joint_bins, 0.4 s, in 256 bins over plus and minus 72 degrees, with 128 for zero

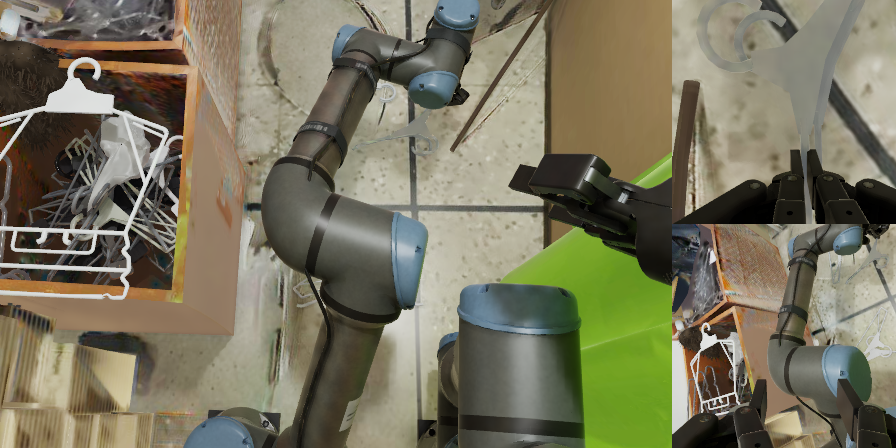R joints -1 -95 10 29 -63 -78, 255 -155 741, 46 48 -75, -22 -75 -62, 50. L joints -107 -142 -58 -71 89 -162, 728 -164 49, -1 -2 -100, 58 81 -2, 6. Camera 74 0 1211, 30 3 -95, 5 -100 -2

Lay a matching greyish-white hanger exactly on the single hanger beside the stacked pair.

128 128 128 128 128 128 146 129 126 129 129 128 129 0
